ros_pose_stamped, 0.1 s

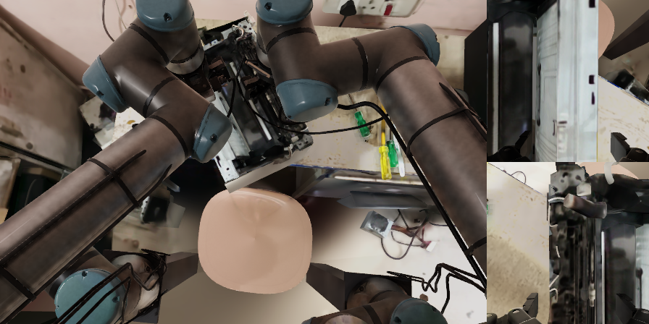R 464 -8 183, 1 -1 -100, -49 87 -1, 87. L 446 157 167, -2 -1 -100, -49 87 0, 88. Camera 146 15 893, 21 4 -98, 9 -100 -2
right_pose: {position: {x: 0.4638, y: -0.0077, z: 0.1829}, orientation: {x: -0.256, y: 0.967, z: -0.004, w: 0.002}}
right_gripper: {position: 0.0873}
left_pose: {position: {x: 0.4459, y: 0.1570, z: 0.1666}, orientation: {x: 0.255, y: -0.967, z: 0.005, w: 0.011}}
left_gripper: {position: 0.0876}

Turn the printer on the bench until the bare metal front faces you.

right_pose: {position: {x: 0.4639, y: -0.0077, z: 0.1607}, orientation: {x: -0.256, y: 0.967, z: -0.003, w: 0.000}}
right_gripper: {position: 0.0875}
left_pose: {position: {x: 0.4460, y: 0.1570, z: 0.1452}, orientation: {x: 0.255, y: -0.967, z: 0.004, w: 0.011}}
